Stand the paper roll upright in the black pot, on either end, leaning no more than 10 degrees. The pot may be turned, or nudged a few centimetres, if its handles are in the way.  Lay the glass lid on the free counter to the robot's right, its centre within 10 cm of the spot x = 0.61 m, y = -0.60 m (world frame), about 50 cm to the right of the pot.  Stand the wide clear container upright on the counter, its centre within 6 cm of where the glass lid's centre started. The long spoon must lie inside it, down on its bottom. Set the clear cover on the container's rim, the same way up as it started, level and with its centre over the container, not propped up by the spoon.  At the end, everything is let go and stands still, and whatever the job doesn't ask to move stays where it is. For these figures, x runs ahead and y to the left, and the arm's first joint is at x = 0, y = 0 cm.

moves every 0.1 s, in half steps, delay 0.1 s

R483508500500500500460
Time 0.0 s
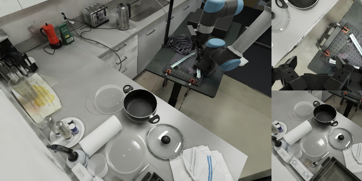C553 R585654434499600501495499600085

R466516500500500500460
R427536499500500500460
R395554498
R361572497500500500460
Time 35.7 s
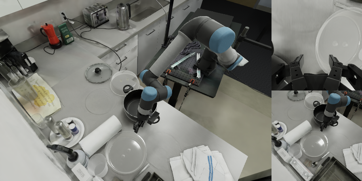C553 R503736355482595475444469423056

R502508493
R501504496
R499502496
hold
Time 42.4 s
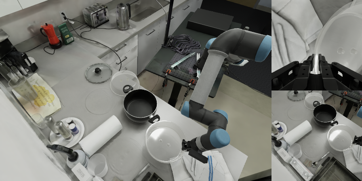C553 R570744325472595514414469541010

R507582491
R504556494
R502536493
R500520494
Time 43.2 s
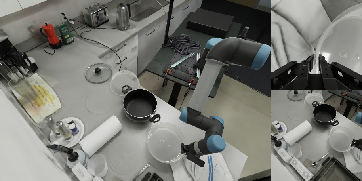C553 R571754324472595514415469542009

R501500496
hold
hold
hold
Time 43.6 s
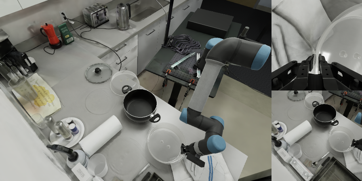C553 R571754324472595513415469542009

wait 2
R500500500502500499514
R500500500502500499513
R500500500502500499513
R501500502500500500513
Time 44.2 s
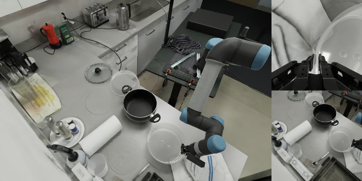C553 R571754324472595514415469542015

R501502502500500500507
hold
hold
hold
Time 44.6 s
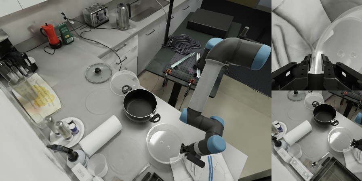C553 R571754324472595514415469542022

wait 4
R506482498
R511462494
R496426484
R482394475
R430386459495504498500
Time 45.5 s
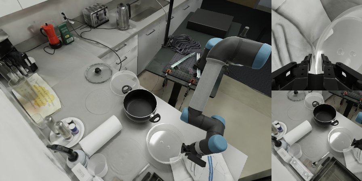C553 R572750323472595514415469542022

R385388448490508495500
R343412438476520487500
R315436431465530479500
R299460428454538472500
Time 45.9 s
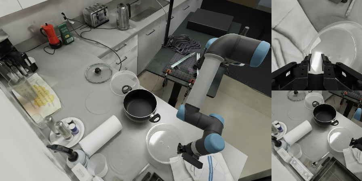C553 R558738317476597510416474548022

R291476427448544468500
R287490428445546467500
R285500429448544468500
R295516434456536473500
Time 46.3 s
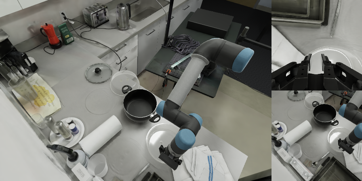C553 R533736308490599492424497565022

R307528438467528480500
R342532451478518487500
R373532461488510491500
R415524476494506496500
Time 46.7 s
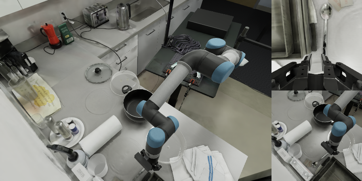C553 R512740300496598480432512573022

R448514487
R472508493
R487502498
R491500499
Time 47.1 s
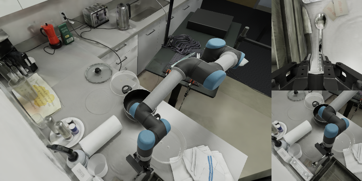C553 R506742299496598479433513573022

R496498499
R496498501
hold
hold
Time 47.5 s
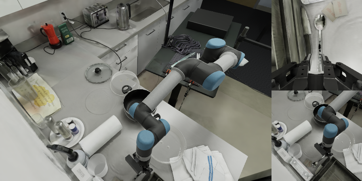C553 R505742299497598479434514573022

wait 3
R502516499
R502534499
R501568497
R502598499
R502604499
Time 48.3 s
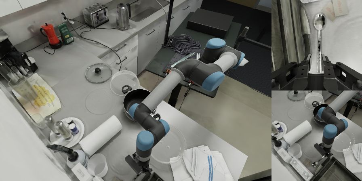C553 R505746299497598479434514573022

R502598499
R501572497
R499546498
R499526498
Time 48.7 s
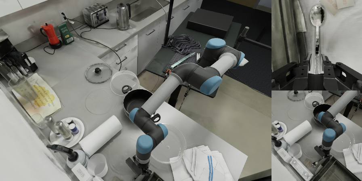C553 R505757299497598479434514573022

R499512498
R499506498
hold
hold
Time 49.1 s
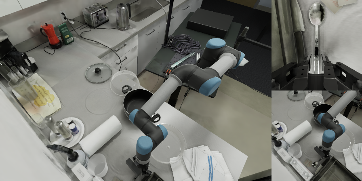C553 R505759299497598479434514573022

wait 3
R502500499
R502502499
R502504499
R502506499
R502508499
R500508500
R500510500
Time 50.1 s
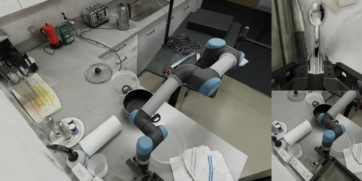C553 R505759299497598479433514573022

R500510500
R500510500
R500510500
R500510500
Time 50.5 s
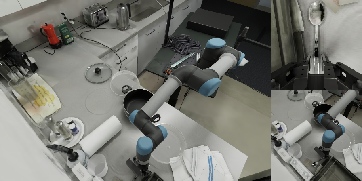C553 R505760299497598479433514573022

R500508500
R500508500
R500508500
R500500500
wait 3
